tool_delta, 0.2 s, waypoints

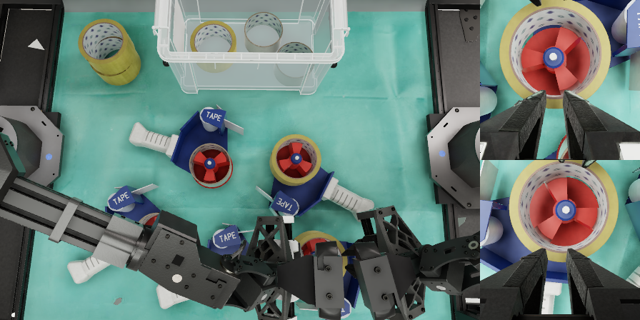R 174 570 -60, -49 87 -10, -21 -1 98, 11. L 94 575 -63, 58 81 1, 0 1 -100, 12. Camera 687, -1 98 19, 100 1 0

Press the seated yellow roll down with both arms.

R499502499500500501501 L501501496500500500499
